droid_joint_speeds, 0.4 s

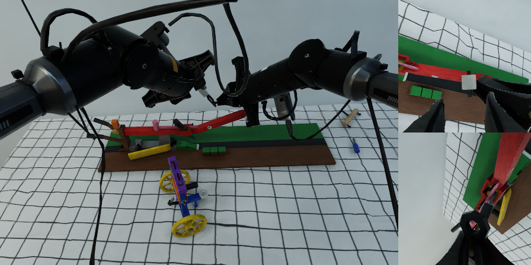R joints 22 110 -92 44 39 61, 452 -12 198, 44 63 -63, -71 -18 -68, 5. L joints -33 93 -86 10 39 -58, 410 50 267, 66 -33 -67, 12 -84 53, 27. Camera -9 26 550, 72 3 -70, 0 -100 -5

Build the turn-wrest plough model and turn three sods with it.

[0.00, 0.00, 0.01, 0.00, 0.00, -0.01, 0.98, 0.00, 0.00, 0.00, 0.01, 0.00, -0.01, 0.72]
